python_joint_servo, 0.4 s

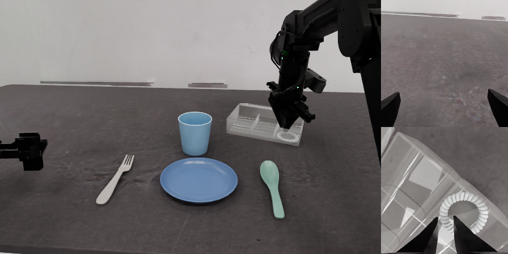R joints 9 130 110 -59 4 77, 484 -237 34, 19 -4 -98, -92 -36 -17, 15. L joints -8 0 1 -17 -5 -6, 230 287 93, 96 -4 -27, -2 -100 8, 88. Camera -234 -62 359, 90 7 -42, 8 -100 0
right.servo_j([0.162, 2.270, 1.923, -1.024, 0.061, 1.349])
right.gripper.move(0.015)
left.servo_j([-0.147, -0.001, 0.016, -0.292, -0.089, -0.097])
left.gripper.move(0.088)

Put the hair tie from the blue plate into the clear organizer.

right.servo_j([0.175, 2.197, 2.090, -1.260, 0.064, 1.365])
right.gripper.move(0.055)
